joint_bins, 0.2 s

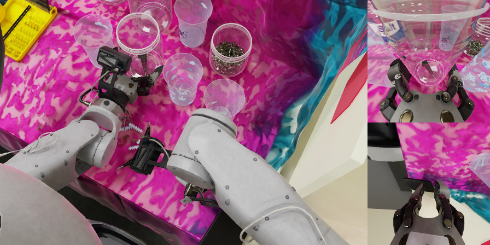R joints -25 -46 6 -116 -32 -21 87, 291 -131 111, 0 0 -100, 100 9 0, 26. L joints 85 -97 -72 -68 87 23 16, 492 128 52, 98 9 -18, 9 -100 0, 98. Camera 136 -182 946, 28 15 -95, 48 -88 0

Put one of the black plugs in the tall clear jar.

128 128 128 128 128 128 128 52 141 131 132 107 132 130 119 121
